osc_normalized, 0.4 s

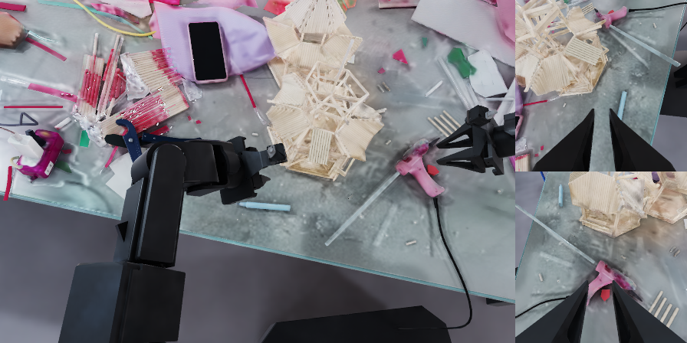R 442 -62 104, 21 63 -75, 95 -31 1, 34. L 424 300 109, 24 -64 -73, -97 -11 -22, 22. Camera 152 368 699, 42 -9 -90, -10 -99 5

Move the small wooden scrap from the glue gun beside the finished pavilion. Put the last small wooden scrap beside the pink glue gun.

[-0.529, 0.101, -0.073, -0.051, 0.011, 0.540, 0.30, 0.545, 0.159, -0.136, -0.094, -0.112, -0.099, 0.55]
